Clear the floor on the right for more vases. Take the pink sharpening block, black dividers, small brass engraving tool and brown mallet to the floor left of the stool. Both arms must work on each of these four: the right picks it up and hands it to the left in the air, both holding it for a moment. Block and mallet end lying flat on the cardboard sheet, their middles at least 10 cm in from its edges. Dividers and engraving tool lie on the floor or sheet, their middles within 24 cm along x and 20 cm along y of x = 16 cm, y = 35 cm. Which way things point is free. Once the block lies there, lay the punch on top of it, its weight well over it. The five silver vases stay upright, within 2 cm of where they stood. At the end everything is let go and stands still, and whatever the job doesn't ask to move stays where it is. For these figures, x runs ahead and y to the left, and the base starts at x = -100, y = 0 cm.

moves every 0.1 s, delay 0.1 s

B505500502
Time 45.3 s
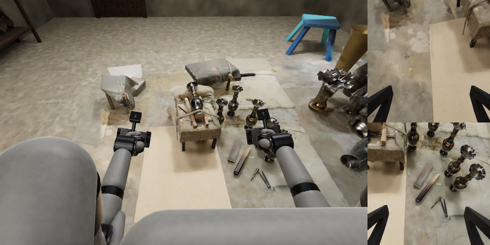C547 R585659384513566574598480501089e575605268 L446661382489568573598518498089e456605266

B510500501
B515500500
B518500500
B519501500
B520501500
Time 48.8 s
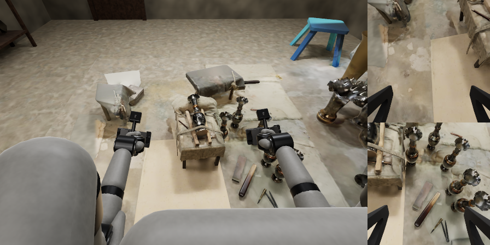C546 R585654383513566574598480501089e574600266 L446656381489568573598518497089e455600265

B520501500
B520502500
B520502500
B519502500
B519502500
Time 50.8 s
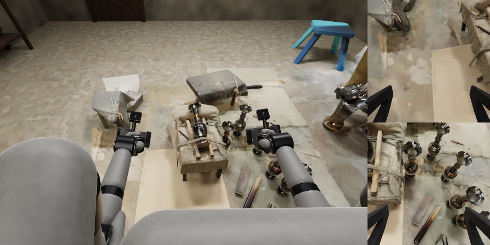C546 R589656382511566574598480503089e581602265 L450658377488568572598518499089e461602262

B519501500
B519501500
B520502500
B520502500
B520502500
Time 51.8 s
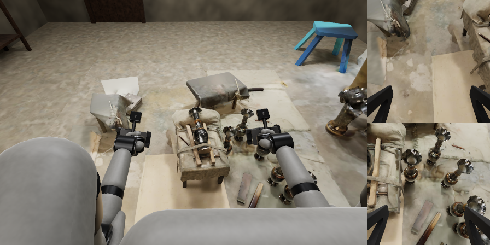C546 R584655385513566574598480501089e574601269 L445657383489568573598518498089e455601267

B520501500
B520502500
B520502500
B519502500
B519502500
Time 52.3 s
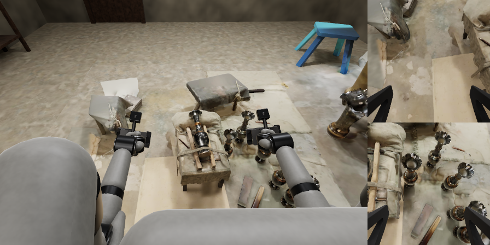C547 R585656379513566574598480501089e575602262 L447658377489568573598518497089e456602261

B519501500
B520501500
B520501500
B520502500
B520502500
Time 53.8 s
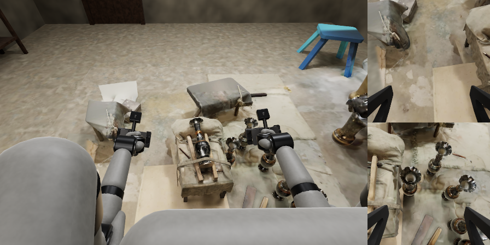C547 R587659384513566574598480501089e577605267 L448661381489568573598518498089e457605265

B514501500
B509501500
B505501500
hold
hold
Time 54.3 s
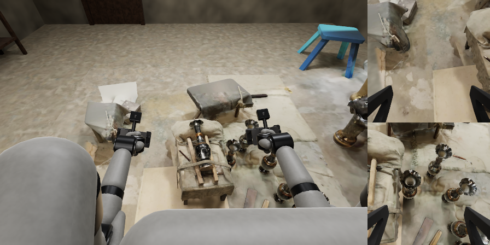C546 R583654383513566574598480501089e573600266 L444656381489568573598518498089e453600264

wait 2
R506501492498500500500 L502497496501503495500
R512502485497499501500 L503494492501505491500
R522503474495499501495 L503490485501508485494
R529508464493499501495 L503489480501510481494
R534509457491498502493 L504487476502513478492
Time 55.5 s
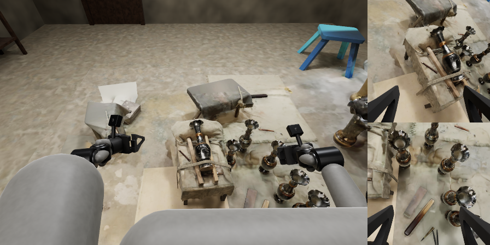C546 R607656355506580560599485509076e590597246 L451643366551549571586463465073e441600248

R536508451490497502493 L506483475503514475493
R536508450490497502500 L505484475503514476495
R536507450490498502494 L505482475503514476493
R534508450489497502500 L504481476503514475500
R534508451489497502494 L503480477503514475493
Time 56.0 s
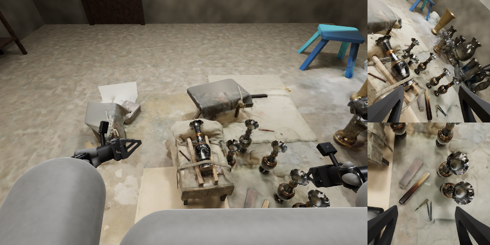C546 R627659331502589546599491514066e600590233 L455633354582515555550435443062e437597245

R536508451490497502495 L504480478503514475495
R534507454491498502494 L506477480504514476493
R530507457491498503500 L507479480504513476500
R524505466493498502500 L505483483503511480495
R521503473495498501500 L504486487502509484500e490491509
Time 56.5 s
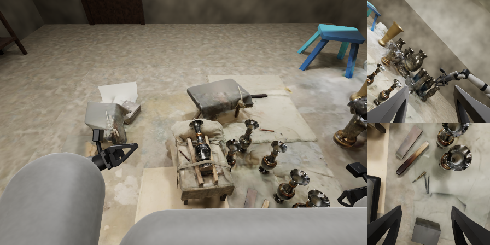C546 R644661309497595532598497518058e606583225 L457624342591475534505426433051e434595249

R515503479496498501500 L503488490502507488500e484486508
R514503481496498501500e498501496 L500491491502506491500
R508501490e497503498 L497494496501503496500
R503500498 L495497500
L494497503
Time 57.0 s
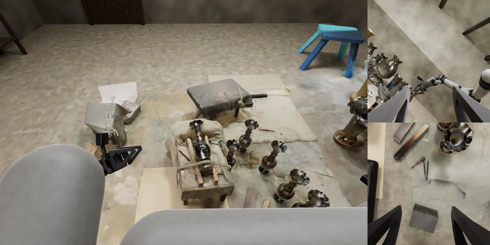C546 R650663300496597525598499521058e606581222 L460620337587458524485429432049e427588253

R499499502 L498498502
R499499502 L499499501
R499499502
hold
hold
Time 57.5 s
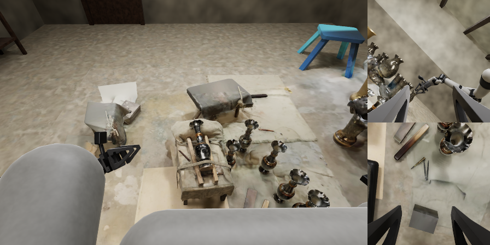C546 R650663300495597525598499521058e606581222 L459620338588459524485429431049e426588253

R500507501e499508500 L499507501e501508500
R500514500e499515500 L500514500e501515500
R500520500e500520500 L500520500e500520500
R500523499e500522500 L502523499e500522500
R501523499e500522500 L502524498e500523500
R501522500e500522500 L501523499e500523500
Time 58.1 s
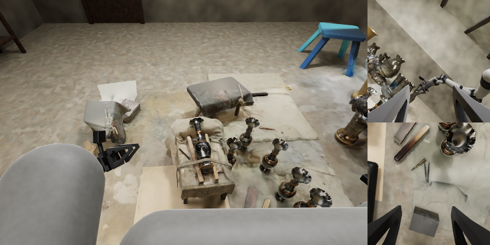C546 R653666302495597526598500520058e608584224 L461622341588459524485429431049e429590256

R501522500e500522500 L501523499e500523500
R501523499e500522500 L501524499e500523500
R500523499e500522500 L501524499e500523500
R500522500e500522500 L502524498e500522500
R501522499e500522500 L502523499e500522500
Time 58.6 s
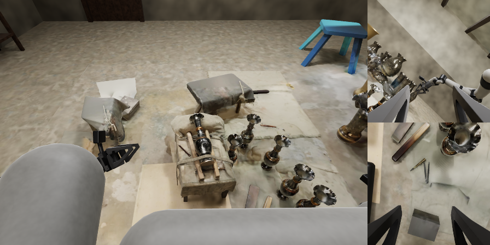C547 R651666302494596526597500523058e608584223 L459622337587459526487429431049e428590252

R501522499e500522500 L501523499e500522500
R501523499e500522500 L501523499e500523500
R501523499e500522500 L501523499e500523500
R501523499e500522500 L501523499e500523500
R501523499e500522500 L501524499e500523500
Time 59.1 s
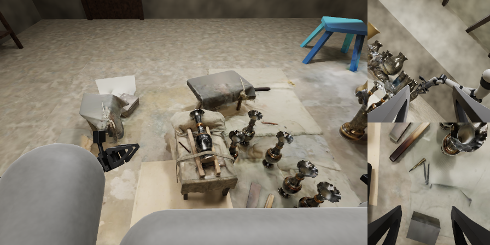C546 R649665308495596526598500521058e605584230 L457622345588459525486429431049e425590260

R501523499e500522500 L502524499e500523500
R501523499e500522500 L502523499e500523500
R501522500e500522500 L501523499e500522500
R501522500e500522500 L501524498e500522500
R501522499e500522500 L501523499e500522500
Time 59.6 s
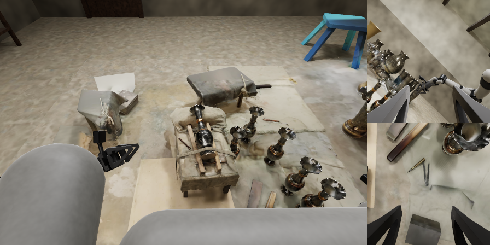C547 R653669301495596526598500521058e609587222 L461625338588459525486429431049e429593253

R501523499e500522500 L501523499e501523500
R501523499e500522500 L501523499e501523500
R500523499e500522500 L502524499e500522500
R501522499e500522500 L501524498e500523500
R500523499e500522500 L501523499e500523500
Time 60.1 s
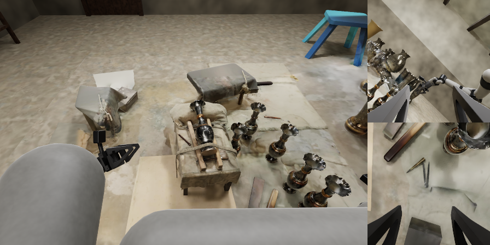C546 R659666305495596526598500522058e615585227 L467623342588459525486429431049e435591257

R501522500e500522500 L501523499e500523500
R501522500e500522500 L501524498e500523500
R501523500e500522500 L501524498e500523500
R500523499e500522500 L502523499e500522500
R500522499e500522500 L502523499e500523500
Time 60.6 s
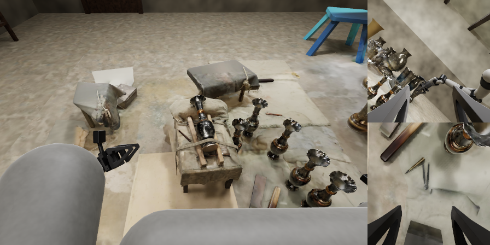C547 R653668301495596526598500521058e609587223 L461625338588459525486429431049e429593253

R501522499e500522500 L501523499e500523500
R501523500e500522500 L501524498e500523499
R501522500e500522500 L501524498e500522500
R501523499e500522500 L501524499e500522500
R501523499e500522500 L501523499e500523500
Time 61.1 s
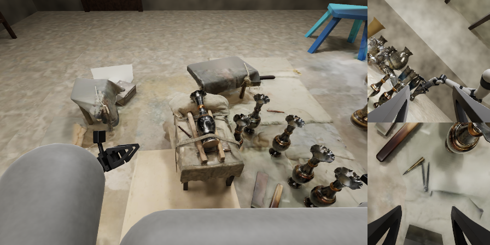C546 R646668300495596526598500520058e601586223 L455624341588459523485429431049e422593256

R500523499e500522500 L501523499e500523499
R500523499e500522500 L502523498e500523499
R501522499e500522500 L502524498e500522499
R501522500e500522500 L502523499e500522500
R501522500e500522500 L501523499e500523500
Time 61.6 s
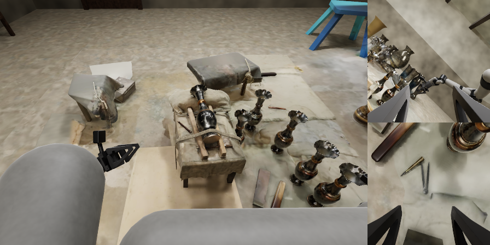C546 R651666301495596526598500521058e607585223 L459623339588459524486429431049e427591254

R500522500e500522500 L501524499e501523500
R501523499e500522500 L502524499e501523500
R501523499e500522500 L502523498e500522499
R501523499e500522500 L502523498e500522499
R500522500e500522500 L501524498e500522500
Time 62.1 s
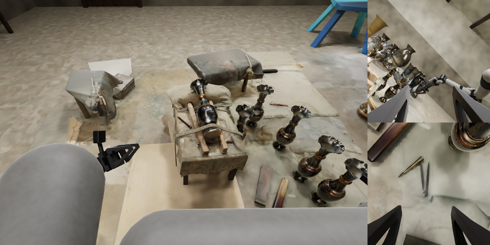C546 R653665302495596526598500520058e609583224 L462621341588459524486429431049e429590256

R500523499e500522500 L501524499e500523500
R501523499e500522500 L501523499e500523500
R501523499e500522500 L501523499e500523499
R500522500e500522500 L502523498e500523499
R500523500e500522500 L502524498e500523500
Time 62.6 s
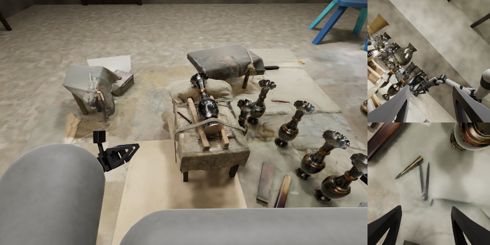C546 R649666301495596526598500521058e605584223 L458622339588459524486429431049e425591254

R501523499e500522500 L501523499e500522500
R501523499e500522500 L501523499e500522500
R501523499e500522500 L502524499e501523499
R500523499e500522500 L502523499e501523500
R500517499e500516500 L501517498e500516499
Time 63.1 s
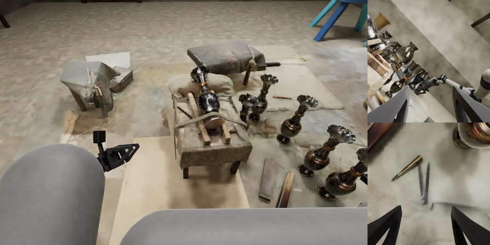C546 R652669302495596526598500522058e609587224 L460626339588459525486429431049e429594254

R500510499e500510500 L501512498e500510499
R501505500e500506500 L501507498e500506499
R501505500e501505500 L502505499e500506499
R500505500e501505500 L502505499e500506499
R501504500e501504500 L501505499e500505499
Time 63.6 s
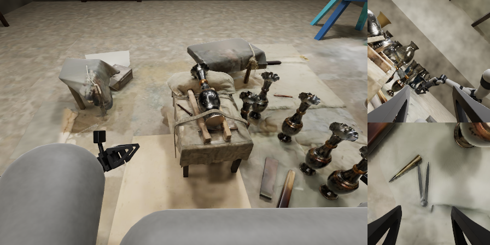C547 R653664299495596526598500521058e608582220 L461620336588459525486429431049e429588251

R501505500e501504500 L502505498e500506498
R500506499e500505500 L502504498e500506498
R501504499e500504500 L501505498e500505499
R501505499e500504499 L501505498e500505499
R500505499e501504499 L501505498e500506498
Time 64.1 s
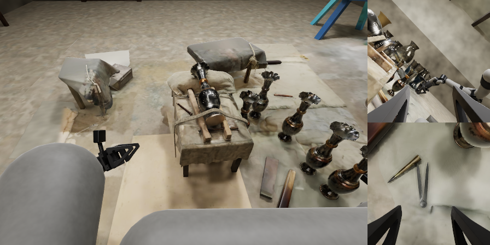C547 R652666304495596526598499522058e608585226 L460623341588459525487429431049e428591256

R500506499e501505499 L502506498e500506499
R500505499e501504499 L501506498e500505499
R500505499e501504499 L501506498e500506499
R500505500e501505500 L501506498e500506499
R500503500e501503500 L501504498e500504499
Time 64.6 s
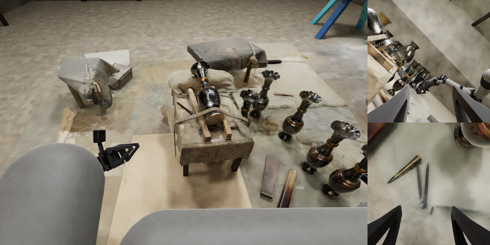C547 R652666305495596526598499522058e608585226 L460623341588459525487429431049e428591256

R500503498e501502499 L501503498e500503499
R500503499e501502499 L501503498e500503498
R500502499e501502499 L501503498e500503498
R500503499e501502499 L501503498e500503499
R500502499 L501502499
R500502499 L501502499
L501502499
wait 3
R500508500e500508500 L500508500e500508500
R500515500e500515500 L500515500e500515500
